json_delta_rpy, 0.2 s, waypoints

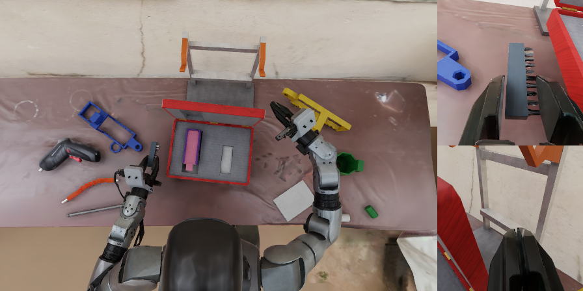R 382 -149 229, 74 67 -11, 67 -74 2, 0. L 246 197 72, 91 -15 -38, -10 -98 16, 27. Camera 158 2 860, 17 -1 -98, 4 -100 2

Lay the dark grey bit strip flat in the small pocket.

{"right": {"position": {"x": 0.0, "y": 0.1, "z": -0.3}, "rotation": {"roll": 0.0, "pitch": 0.0, "yaw": 0.1}}, "left": {"position": {"x": -0.9, "y": -14.0, "z": 41.6}, "rotation": {"roll": -10.9, "pitch": 1.2, "yaw": -2.3}, "grip": 0.01}}
